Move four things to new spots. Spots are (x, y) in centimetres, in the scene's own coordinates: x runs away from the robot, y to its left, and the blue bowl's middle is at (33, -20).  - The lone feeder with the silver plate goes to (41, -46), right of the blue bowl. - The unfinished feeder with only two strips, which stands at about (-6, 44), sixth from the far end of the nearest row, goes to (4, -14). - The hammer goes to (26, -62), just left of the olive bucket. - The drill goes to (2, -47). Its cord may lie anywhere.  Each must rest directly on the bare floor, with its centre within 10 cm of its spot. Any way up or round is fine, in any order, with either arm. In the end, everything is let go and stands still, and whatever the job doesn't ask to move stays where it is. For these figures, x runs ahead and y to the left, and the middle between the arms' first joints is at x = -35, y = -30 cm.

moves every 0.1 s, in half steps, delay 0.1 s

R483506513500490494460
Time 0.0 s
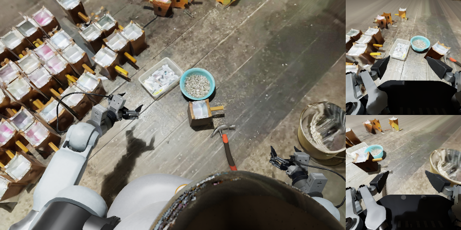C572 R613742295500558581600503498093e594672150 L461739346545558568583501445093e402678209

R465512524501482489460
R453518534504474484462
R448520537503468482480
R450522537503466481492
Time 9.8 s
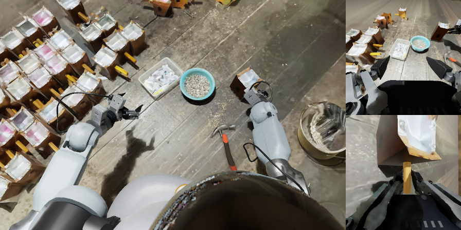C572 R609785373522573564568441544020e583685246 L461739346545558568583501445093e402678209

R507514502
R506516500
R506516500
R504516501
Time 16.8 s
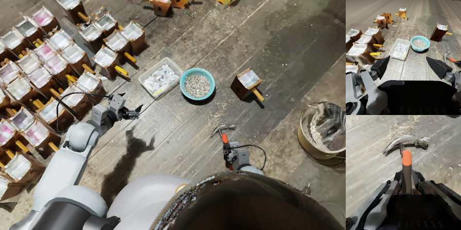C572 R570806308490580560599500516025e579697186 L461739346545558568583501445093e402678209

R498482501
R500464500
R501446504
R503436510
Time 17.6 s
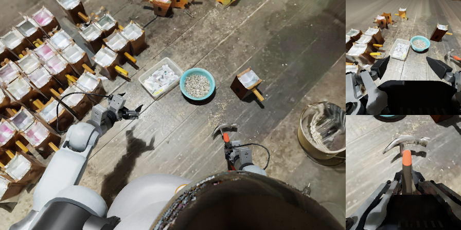C572 R570797307490580559599501516025e582695182 L461739346545558568583501445093e402678209

R502494506
R502494506
R502494506
R501496504
hold
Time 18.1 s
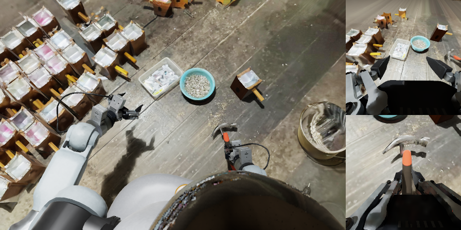C572 R570797307490580559599500516025e582695182 L461739346545558568583501445093e402678209

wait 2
R522500511500504500490
R541500522500508500490
R563500530500510500490
R567502531500512500490
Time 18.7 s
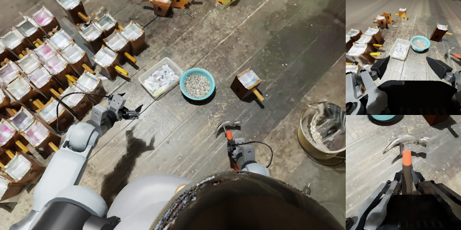C572 R575796311492580560599501513025e582695184 L461739346545558568583501445093e402678209

R569504532499514498490
R569504532499516498490
R565502532500516500490
R567504531498516501490e514500535
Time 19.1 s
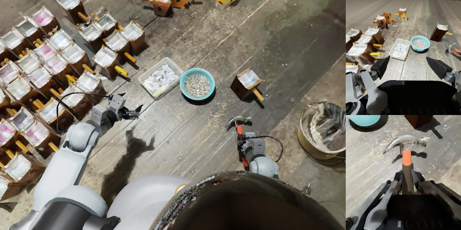C572 R588796317498579561600500503025e584696190 L461739346545558568583501445093e402678209

R569504530498518501490e515500539
R569502532499516498490
R569504530500516500490
R565504532498518501490
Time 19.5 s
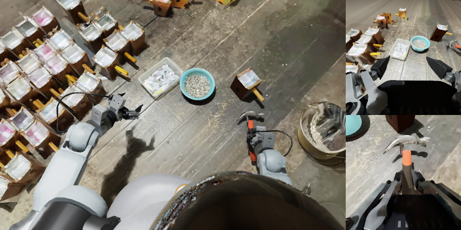C572 R602796324505579561600500491025e586696198 L461739346545558568583501445093e402678209

R567504533498518501490
R566502533500518500490
R567504531500516500490
R565504532500516500490e518490551
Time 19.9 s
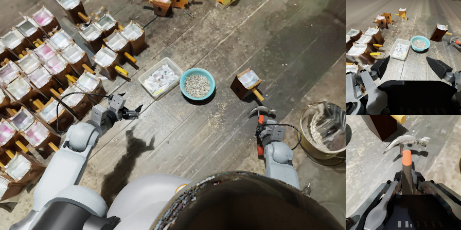C572 R615796331513579559598500479025e586696207 L461739346545558568583501445093e402678209

R567508531498516501490e522486556
R568510529498514499490
R544510515498508501490
R530518512500506500490
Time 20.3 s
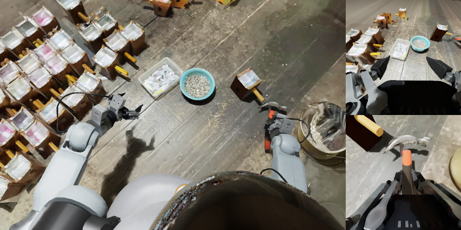C572 R628796337519579558595500470025e589694218 L461739346545558568583501445093e402678209

R529524513500506500490
R533524514498508501490
R519514507
R511518503
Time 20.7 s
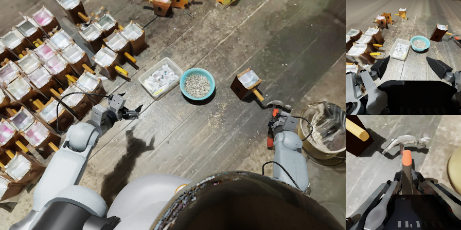C572 R634799341521579557594500465025e590692225 L461739346545558568583501445093e402678209

R509522502
R509522502
R506520500
R504518499
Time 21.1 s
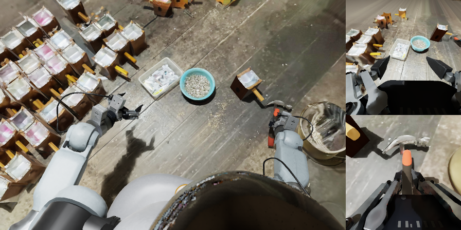C572 R636802342521579557594500465025e590690231 L461739346545558568583501445093e402678209

R504516499
R502518499
R502518501
R499514498498500501529
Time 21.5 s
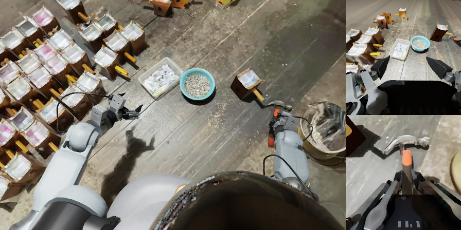C572 R637805342521579557594500465025e590688235 L461739346545558568583501445093e402678209

R499508496498500501529
R497504497498500501526
R496508493498500501511
R495508491
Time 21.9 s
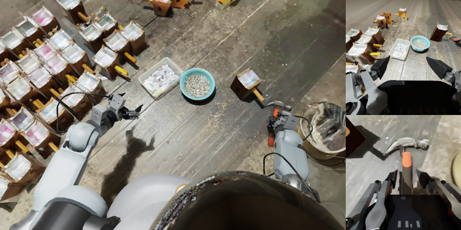C572 R638805343522579557594500465051e590687238 L461739346545558568583501445093e402678209

R495508491
R496508493
R499504496
hold
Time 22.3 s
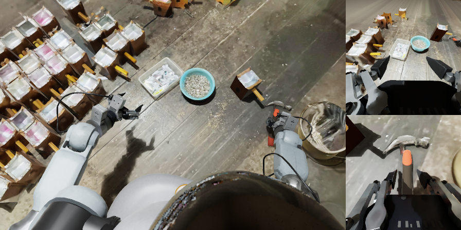C572 R637806342521579557594500465053e590688237 L461739346545558568583501445093e402678209

hold
R498478494
R494458487
R495434476
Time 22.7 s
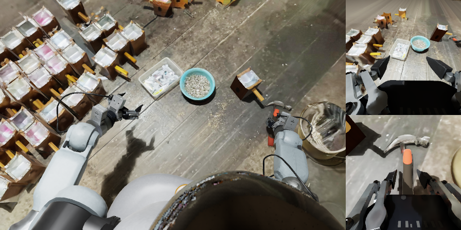C572 R636804341521580556594500465053e590689232 L461739346545558568583501445093e402678209

R494420471
R496430457502500499539
R498446449500500500539
R501468437499500502530
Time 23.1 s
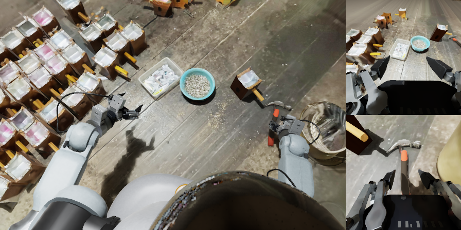C572 R635793332521581555593500464071e592693213 L461739346545558568583501445093e402678209

R506480434498502501512e521494426
R507488429496502501500e522490429
R503490429
R503490429496502501500
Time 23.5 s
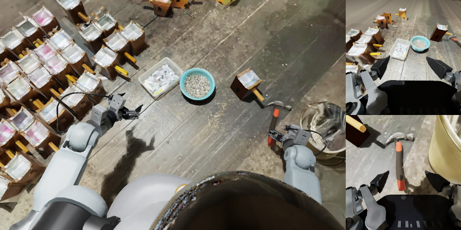C572 R636789319521582553593500463091e595692199 L461739346545558568583501445093e402678209

R504490426494502502500
R503488431497502503500e522478438
R507490429497502503500e526472437
R507492427494500500500
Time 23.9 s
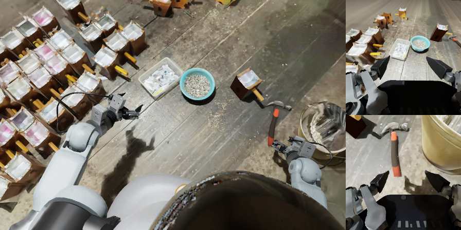C572 R637787304520584550592501461091e597690186 L461739346545558568583501445093e402678209

R502492427494502502500
R505490428
R507490427496502501500e529460442
R507492427494502502500e537452446
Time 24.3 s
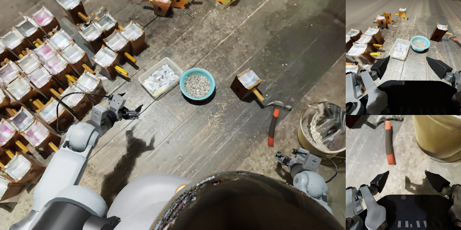C572 R638786290520586547592501460091e599685175 L461739346545558568583501445093e402678209

R507490427494500500500
R502492427494502502500
R504492426
R507490427496502501500e531444456
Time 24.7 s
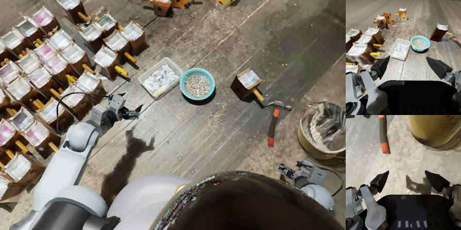C572 R639785275520588544591500459091e604676164 L461739346545558568583501445093e402678209

R504492426495502504500e539438460
R506492426492500502500
R502494427494502502500
R505492428496502501500
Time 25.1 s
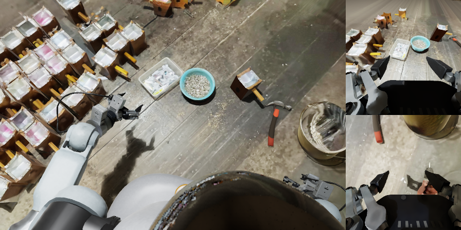C572 R640783261519590540590500457091e608666156 L461739346545558568583501445093e402678209

R504492426496502501500e526438468
R506492426494502502500e532432472
R504492424494500502500
R502492425495500504500
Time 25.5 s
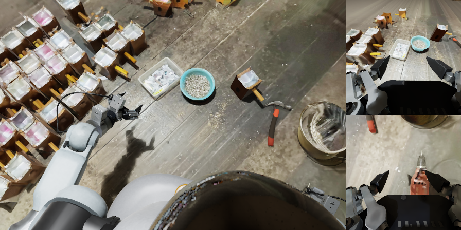C572 R641781246518591538590500456091e612656150 L461739346545558568583501445093e402678209

R504492426
R506494457
R503496460496502501500
R503494460
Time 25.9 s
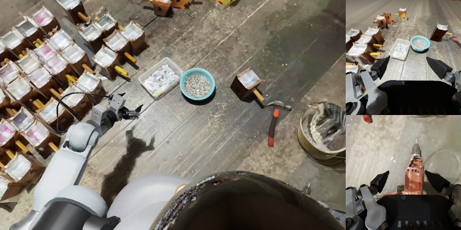C572 R641780234517592535589501455091e612648145 L461739346545558568583501445093e402678209

R502496456e507466490
R502496462e506472492
R502496470
R502498477498500501500
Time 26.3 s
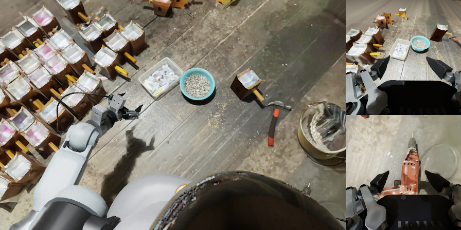C572 R642780227517592534589500455091e613643142 L461739346545558568583501445093e402678209

R501498481
R503498487
R501498487
R503498487
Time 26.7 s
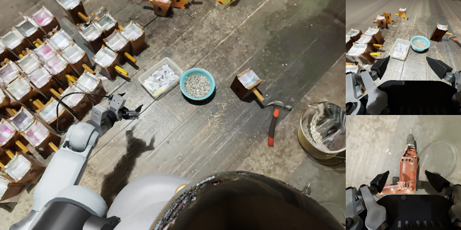C572 R642779223517593534589500455091e612640141 L461739346545558568583501445093e402678209

R502498485
R503498489
R502498493
hold
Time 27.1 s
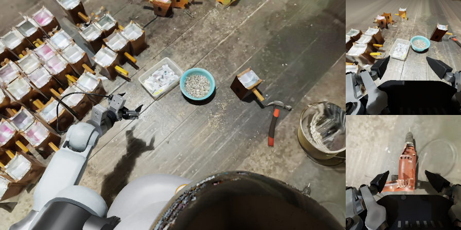C572 R642779221517593534589500455091e612639141 L461739346545558568583501445093e402678209

hold
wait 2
R505520503500502500500
R507540504
R507558504500506500500
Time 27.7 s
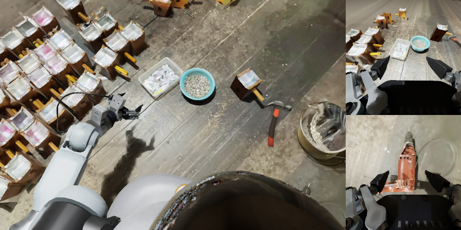C572 R643781221517593534589500454091e612641141 L461739346545558568583501445093e402678209

R509566504500508500500
R507570504
R507570504
R505562503
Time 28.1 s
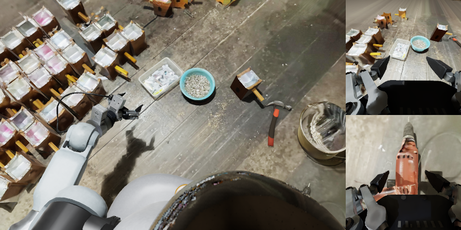C572 R644794223518592534588500452091e609652145 L461739346545558568583501445093e402678209

R502554501
R502542501
R500536500
R502520499498502501460
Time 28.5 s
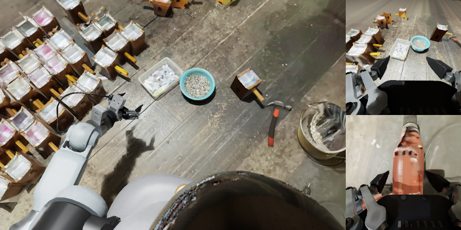C572 R645803223518592533588500452091e608660149 L461739346545558568583501445093e402678209

R499508498498502501460
R500502500500500500460
R498500501500500500460
R498500501500500500460
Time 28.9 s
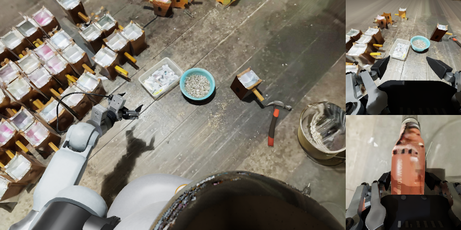C572 R645805223518593533587500451074e607662150 L461739346545558568583501445093e402678209

R498502501500500500460
R498480501
R498458501
R504434507
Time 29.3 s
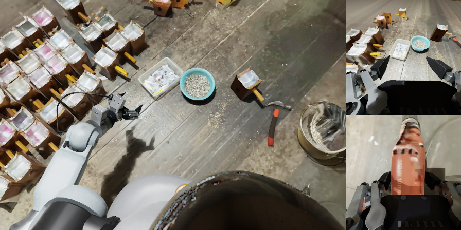C572 R643804221518593531587500451074e607660149 L461739346545558568583501445093e402678209

R514418519
R510444522
R505476517e498492492
R501492512
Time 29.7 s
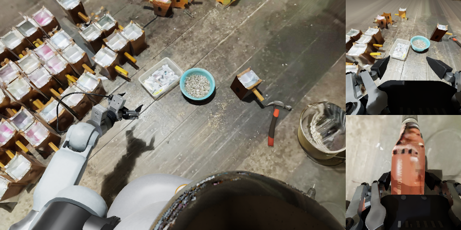C572 R644794222518593532587500451074e610652145 L461739346545558568583501445093e402678209

R507492510
R508492512
R508492512
R507492510
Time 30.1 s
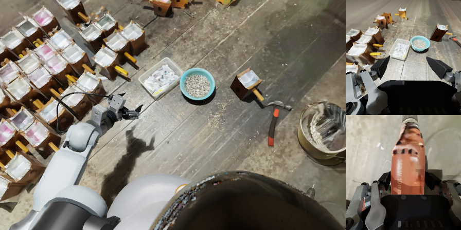C572 R644793222518593532587500451074e609653145 L461739346545558568583501445093e402678209

R504494507
R503498503
hold
hold
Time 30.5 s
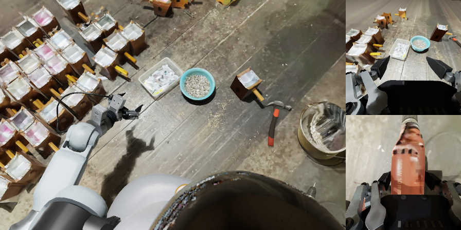C572 R645793223518593533587500451074e609653145 L461739346545558568583501445093e402678209

hold
R486500516
R470500533500498500490
R453500553502496501490
R446498559502494501490
R446498559501494502490
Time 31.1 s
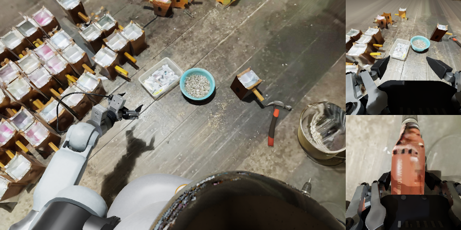C572 R639793229518593533588499453074e608656146 L461739346545558568583501445093e402678209

R446498559501494502490
R446498561502494501490
R446498561502494499490
R445500561502492499490
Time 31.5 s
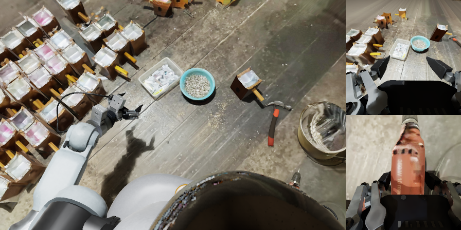C572 R630793239517593533590499456074e607661149 L461739346545558568583501445093e402678209

R443498562502492501490e504526528
R445498561501494502490e509522531
R446496561501492502490
R447496563502492501490
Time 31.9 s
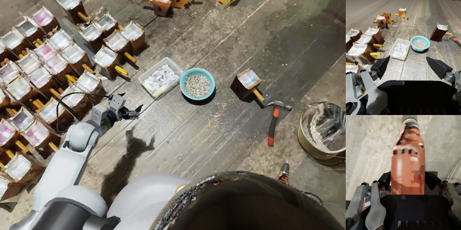C572 R620793250515593534592499460074e606666154 L461739346545558568583501445093e402678209

R445498561502492501490
R444498559501492502490
R445496561501492502490e508524542
R445494563502494501490e512522544
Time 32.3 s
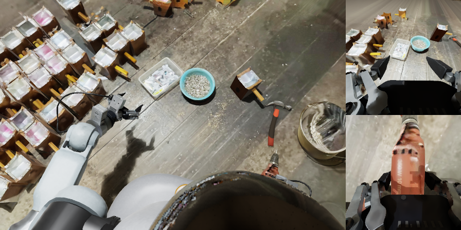C572 R610793260513593534594500465074e605672160 L461739346545558568583501445093e402678209

R445494563502492499490
R445496561502492499490
R443498562502492501490
R446498559501492502490e508522552
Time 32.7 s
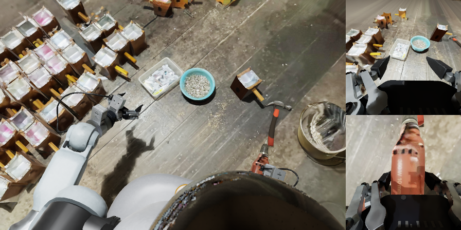C572 R601793272512593535595500469074e605678168 L461739346545558568583501445093e402678209

R448498558500494500490e514518556
R449496562502492499490
R447498563502492501490
R445506557501494502490
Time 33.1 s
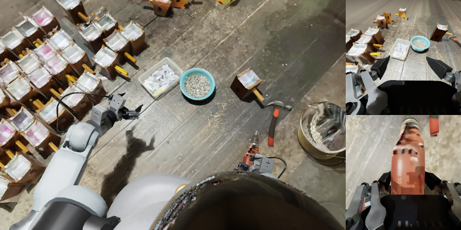C572 R591793282510593536596500474074e605682177 L461739346545558568583501445093e402678209

R449512556500494500490e496520561
R467510536e514504550
R475514530
R482524526501496498490
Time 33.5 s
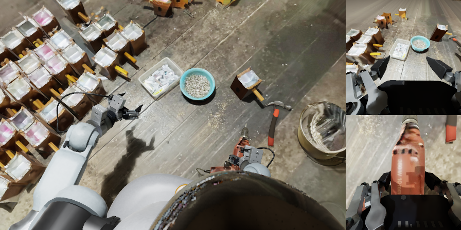C572 R583795291509593536597500476074e604686187 L461739346545558568583501445093e402678209

R475526528e499508542
R476512519e510500535
R489512513
R497516511
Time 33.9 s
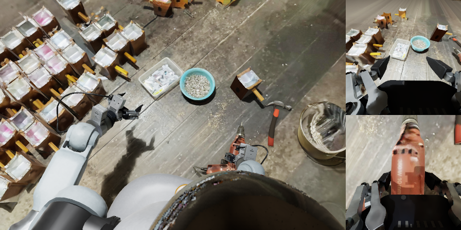C572 R580800294508593537597500478074e604687193 L461739346545558568583501445093e402678209

R491518511
R484512511e505500526
R489508511e511496526
R493508512
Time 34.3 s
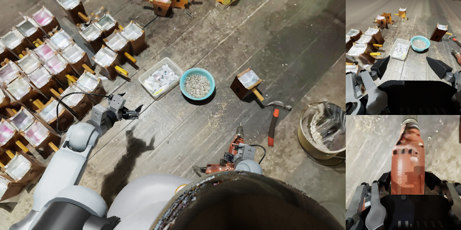C572 R579803295509593537597500477074e604687196 L461739346545558568583501445093e402678209

R496510509
R492512508
R488506508501498502519
R489504505501498502519e509496516
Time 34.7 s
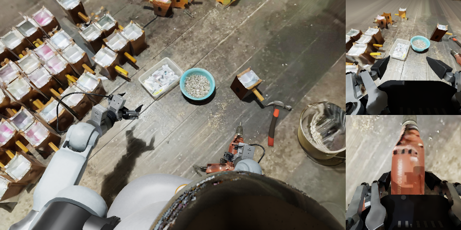C572 R580805296509592537597499478074e604687198 L461739346545558568583501445093e402678209

R500500500500500500517
R500500500500500500508
R501502496
R492504494
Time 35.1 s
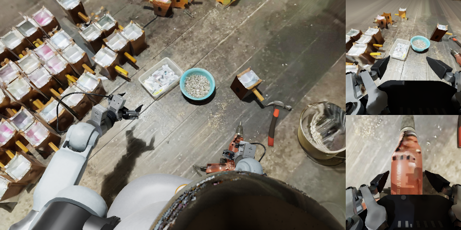C572 R581803298510592539597500477091e606686199 L461739346545558568583501445093e402678209

R492506492
R492506492
R493506491
R492488488 L477504500498494501460
R491468484 L456510500496488501460
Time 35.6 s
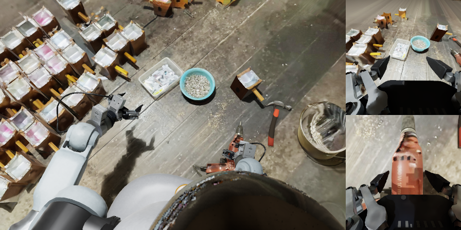C572 R580803298509592539597500477091e606686199 L460739346544558569584500445090e402678209

R494444485 L440514500494484502460
R493432483 L437516499494482502468
R493446490 L452512499494486502482
R495446489e533472493 L458514497494486502490
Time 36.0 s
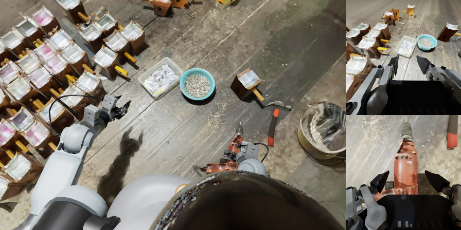C572 R580792296509592538597500477091e610682195 L450741346537560571589500454044e403677206

R499438482e539464491 L450512500494482502500
R503436487 L451512497494484502500e494492493
R500436485 L446512499494482502500e492490494
R505434480 L437514499492478502500
